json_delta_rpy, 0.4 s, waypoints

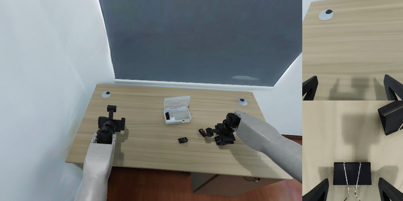R 534 -340 29, 0 -1 -100, 100 3 0, 65. L 607 272 125, 80 6 -60, -2 -99 -13, 89. Base. Camera 158 62 841, 63 0 -77, 0 -100 0

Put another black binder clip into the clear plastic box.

{"right": {"position": {"x": -0.7, "y": -0.2, "z": -10.4}, "rotation": {"roll": -0.1, "pitch": 0.0, "yaw": 0.1}, "grip": 0.74}, "left": {"position": {"x": 0.0, "y": 0.1, "z": 0.0}, "rotation": {"roll": 0.0, "pitch": 0.0, "yaw": -0.1}}}
